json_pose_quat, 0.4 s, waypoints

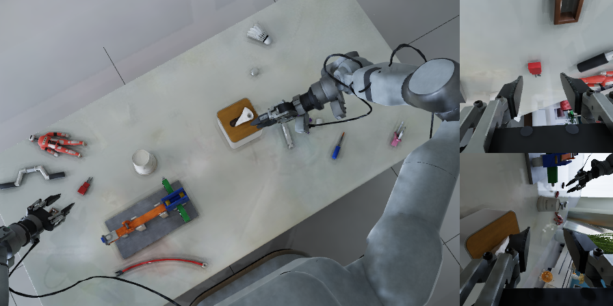R 440 -248 190, 18 87 -47, 11 45 88, 42. L 540 351 53, 36 -61 -71, 87 50 0, 45. Camera 143 0 1365, 21 -12 -97, -48 -88 0
{"right": {"position": [0.440, -0.248, 0.190], "rotation": [0.049, 0.092, 0.851, 0.515], "gripper": 0.042}, "left": {"position": [0.540, 0.351, 0.053], "rotation": [0.332, 0.463, 0.800, -0.190], "gripper": 0.045}}

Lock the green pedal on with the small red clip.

{"right": {"gripper": 0.043}, "left": {"position": [0.554, 0.309, 0.014], "rotation": [0.291, 0.450, 0.828, -0.165], "gripper": 0.046}}
